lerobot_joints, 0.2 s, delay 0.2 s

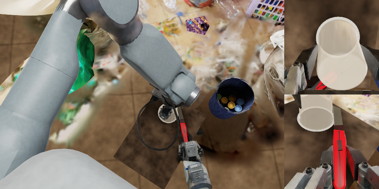R joints -71 43 -23 106 20 -7 12, 341 -56 162, 65 52 -56, 69 -71 15, 21. L joints -36 -83 115 -94 99 -35 -9, 381 42 187, 0 0 -100, 100 -6 0, 65. Camera 122 0 1187, 24 16 -96, 54 -84 0
{"right_j1.pos": -70.6, "right_j2.pos": 43.2, "right_j3.pos": -22.6, "right_j4.pos": 105.7, "right_j5.pos": 19.7, "right_j6.pos": -7.3, "right_j7.pos": 11.7, "right_grip.pos": 20, "left_j1.pos": -36.0, "left_j2.pos": -83.2, "left_j3.pos": 115.4, "left_j4.pos": -94.5, "left_j5.pos": 99.5, "left_j6.pos": -34.8, "left_j7.pos": -9.2, "left_grip.pos": 64}

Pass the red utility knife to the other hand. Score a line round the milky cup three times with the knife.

{"right_j1.pos": -70.6, "right_j2.pos": 43.2, "right_j3.pos": -22.6, "right_j4.pos": 105.7, "right_j5.pos": 19.7, "right_j6.pos": -7.3, "right_j7.pos": 11.7, "right_grip.pos": 0, "left_j1.pos": -38.1, "left_j2.pos": -86.1, "left_j3.pos": 118.6, "left_j4.pos": -94.6, "left_j5.pos": 124.3, "left_j6.pos": -24.4, "left_j7.pos": -22.0, "left_grip.pos": 61}
